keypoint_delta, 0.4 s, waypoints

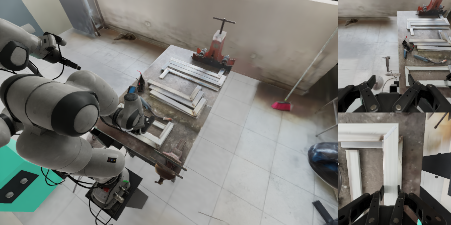R -194 906 465, -2 100 -3, -49 -4 -87, 39. L -549 559 708, 25 86 44, 87 0 -49, 89. Camera 971, 0 83 56, 100 0 0

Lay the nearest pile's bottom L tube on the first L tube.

R497491507501498499509502515
